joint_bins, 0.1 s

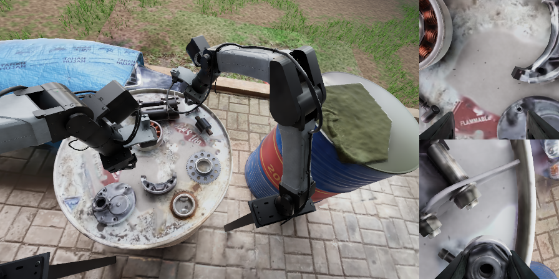R joints 22 125 96 -43 -12 -32, 442 -168 49, 21 30 -93, 82 -57 0, 30. L joints -55 107 87 -59 4 21, 216 52 109, 5 -19 -98, -97 -24 0, 54. Camera -30 -51 613, 44 -23 -87, -25 -96 12

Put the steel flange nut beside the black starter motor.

128 128 126 131 128 128 0 128 128 128 128 128 128 143
